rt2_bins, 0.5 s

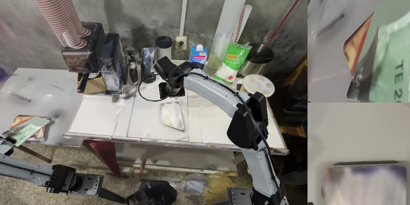R 407 -11 271, 42 8 -90, 20 -98 0, 63. L 141 772 171, 83 33 -44, -18 -59 -78, 62. Camera -77 -1 868, 58 9 -81, 9 -99 -4

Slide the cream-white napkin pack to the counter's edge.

0 161 133 91 127 133 128 94 128 128 128 128 128 128 92
